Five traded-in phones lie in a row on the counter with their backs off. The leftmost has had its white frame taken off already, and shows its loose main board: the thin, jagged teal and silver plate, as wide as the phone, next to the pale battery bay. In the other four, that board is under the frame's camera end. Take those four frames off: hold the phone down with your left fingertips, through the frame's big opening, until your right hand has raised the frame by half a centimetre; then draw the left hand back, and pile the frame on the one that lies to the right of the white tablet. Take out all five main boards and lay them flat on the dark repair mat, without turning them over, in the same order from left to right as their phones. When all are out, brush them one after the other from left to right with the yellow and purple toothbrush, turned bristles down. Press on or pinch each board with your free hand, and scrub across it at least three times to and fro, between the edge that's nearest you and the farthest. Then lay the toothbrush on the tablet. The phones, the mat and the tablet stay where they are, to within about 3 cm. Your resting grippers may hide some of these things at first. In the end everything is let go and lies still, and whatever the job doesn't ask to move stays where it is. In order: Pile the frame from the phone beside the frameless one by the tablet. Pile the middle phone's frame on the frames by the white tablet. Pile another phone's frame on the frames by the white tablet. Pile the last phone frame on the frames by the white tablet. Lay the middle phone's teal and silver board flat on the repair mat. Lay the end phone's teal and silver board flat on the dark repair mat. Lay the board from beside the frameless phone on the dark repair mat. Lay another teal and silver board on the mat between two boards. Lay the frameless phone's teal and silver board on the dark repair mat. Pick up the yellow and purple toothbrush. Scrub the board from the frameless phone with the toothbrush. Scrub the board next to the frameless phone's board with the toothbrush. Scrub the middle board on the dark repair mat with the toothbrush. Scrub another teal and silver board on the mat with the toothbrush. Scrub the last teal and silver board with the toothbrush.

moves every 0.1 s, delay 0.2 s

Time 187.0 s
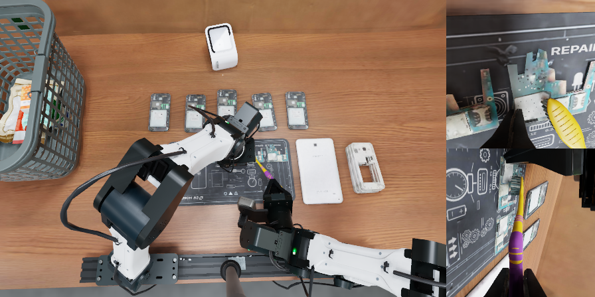C571 R536679285500544590483412543011 L516694306528596504596472501000

R491504511497502507490 L503506506
R484503526498501503490 L502506506
R484503533498499496490 L503506506
R488507531496496488490 L503506506
R492508515495494488491 L502506506
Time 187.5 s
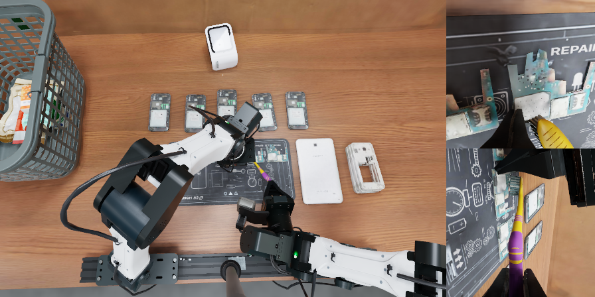C571 R532679289498543590500410543011 L516694306528596504596472501000

R495507501494493490491 L503506506
R503506482494494494491 L502506506
R510505468494495497491 L503506506
R514506464494497500490 L503506506
R514507467494500505490 L503506506
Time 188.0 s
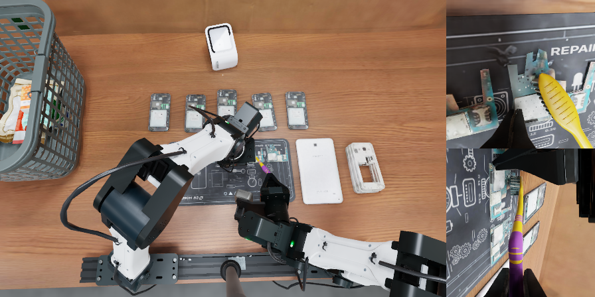C571 R534679289501544590486411544011 L516694306528596504596472501000

R505505487496502508490 L502506506
R494502504498503510490 L502506506
R485503521497501505490 L502506506
R484503533 L502506506
R488507531496497490490 L502506506
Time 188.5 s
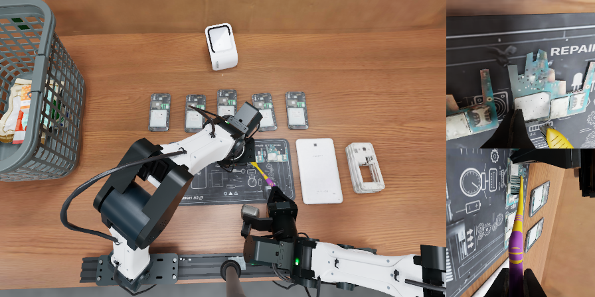C571 R534679284497544590495410544011 L516694306528596504596472501000

R489509524495494488491 L502506506
R494507505495494490491 L502506506
R500506489494494492491 L502506506
R508505473494495496491 L502506506
R515506462494497499491 L502506506
